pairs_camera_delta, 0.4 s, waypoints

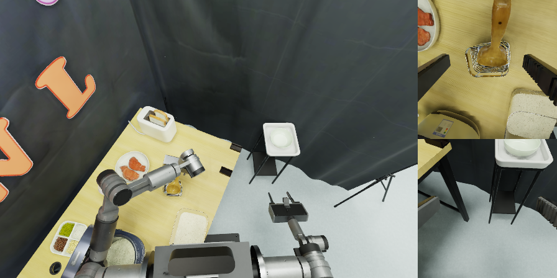R 372 295 1133, -2 -42 91, 100 -4 1, 92. L -160 169 1082, -26 37 89, 95 25 17, 70. Camera 1282, 0 -46 -89

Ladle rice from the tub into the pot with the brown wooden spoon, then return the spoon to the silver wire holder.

R: position x=-1 y=+2 z=+1 rotation rx=-0.1 ry=+0.1 rz=+0.0 | L: position x=+4 y=-8 z=+8 rotation rx=+0.4 ry=+0.0 rz=+0.2 grip=-6
